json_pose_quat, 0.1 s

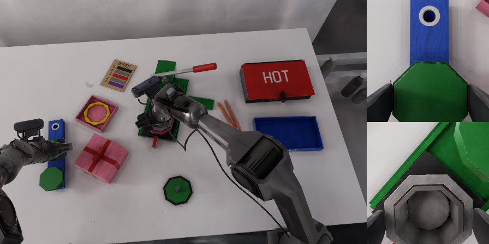R 390 48 65, 26 16 -95, 47 -88 -2, 81. L 317 373 46, 41 4 -91, 11 -99 1, 68. Camera -3 0 860, 42 -3 -91, -7 -100 0
{"right": {"position": [0.390, 0.048, 0.065], "rotation": [0.046, -0.958, -0.241, -0.149], "gripper": 0.081}, "left": {"position": [0.317, 0.373, 0.046], "rotation": [0.008, -0.976, -0.052, -0.210], "gripper": 0.068}}

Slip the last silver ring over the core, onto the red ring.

{"right": {"position": [0.390, 0.048, 0.055], "rotation": [0.035, -0.962, -0.242, -0.119], "gripper": 0.070}, "left": {"gripper": 0.056}}
